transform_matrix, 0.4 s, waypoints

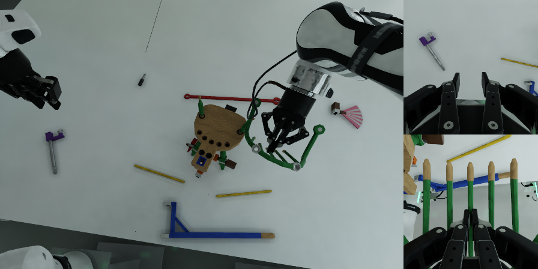R 397 -151 212, -67 25 -70, -29 -95 -7, 6. L 391 417 312, 0 0 -100, 5 -100 0, 38. Camera 140 8 756, 45 5 -89, 14 -99 1
right matrix: 0.684 -0.294 -0.668 0.397 -0.161 -0.954 0.254 -0.151 -0.712 -0.066 -0.699 0.212; gripper: 0.006
left matrix: 0.999 0.047 0.000 0.391 0.047 -0.999 0.001 0.417 0.000 -0.001 -1.000 0.312; gripper: 0.038

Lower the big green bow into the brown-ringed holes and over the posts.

right matrix: 0.338 -0.308 -0.889 0.425 -0.114 -0.951 0.286 0.004 -0.934 0.005 -0.357 0.241; gripper: 0.000
left matrix: 0.999 0.046 0.000 0.391 0.046 -0.999 0.002 0.418 0.000 -0.002 -1.000 0.312; gripper: 0.037
